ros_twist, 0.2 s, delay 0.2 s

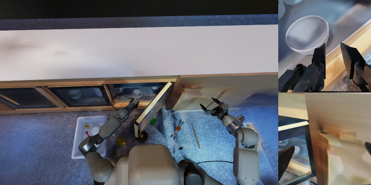R 420 -441 692, 89 38 -26, 40 -92 3, 101. L 640 20 291, 71 -43 -56, -61 -77 -18, 22. Camera 37 43 1508, 50 -3 -87, -5 -100 1

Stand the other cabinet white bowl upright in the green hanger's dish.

right_twist: {linear: {x: 0.000, y: 0.000, z: 0.000}, angular: {x: 0.00, y: 0.00, z: 0.00}}
right_gripper: {position: 0.101}
left_twist: {linear: {x: 0.113, y: -0.075, z: -0.004}, angular: {x: 0.00, y: 0.00, z: 0.00}}
left_gripper: {position: 0.023}
